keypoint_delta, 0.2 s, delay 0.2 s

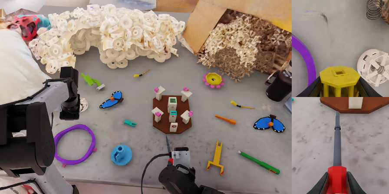R 94 699 251, -12 62 78, 99 8 9, 19. L -307 679 454, -28 93 23, -8 -26 96, 40. Camera 752, 0 78 62, 100 0 0

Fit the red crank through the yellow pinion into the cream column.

R510502505533482519495481511 L543481513520510474505489551
